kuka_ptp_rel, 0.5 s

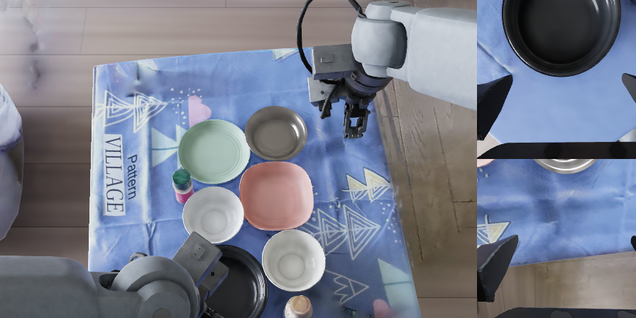R joints 40 69 -112 67 54 -23 -38, 627 -188 128, 20 1 -98, 98 -3 20, 98. L joints -26 -46 89 -130 -125 32 -55, 289 93 129, 14 -13 -98, -65 -76 0, 98. Camera 111 45 1035, 43 -3 -90, -8 -100 0

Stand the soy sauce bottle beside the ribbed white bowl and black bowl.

L: PTP_REL {A1 -8.63, A2 3.01, A3 7.53, A4 2.42, A5 -1.59, A6 6.24, A7 7.20}
L: GRIP(98.2)
